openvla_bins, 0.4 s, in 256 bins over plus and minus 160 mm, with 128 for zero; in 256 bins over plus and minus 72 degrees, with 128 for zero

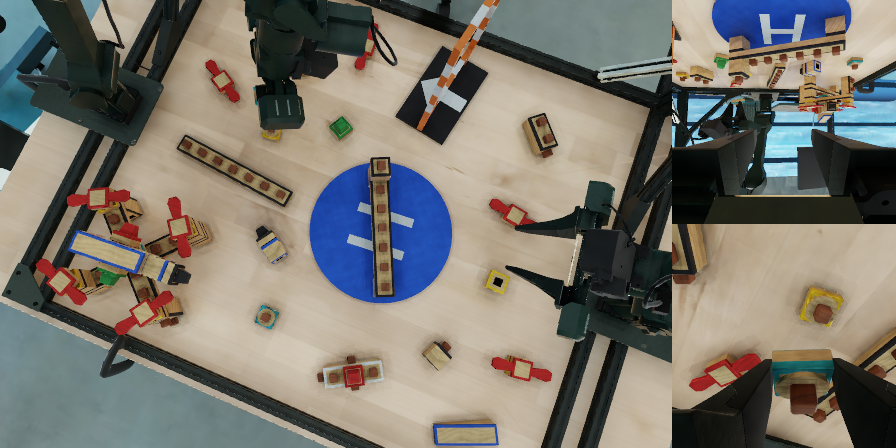R -106 -213 695, -24 19 95, 14 98 -16, 30. L 237 33 564, -84 -17 52, -29 95 -14, 49. Camera 766, -1 -15 -99

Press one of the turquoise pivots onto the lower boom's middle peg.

179 188 111 120 128 83 63 128 128 128 128 128 128 159
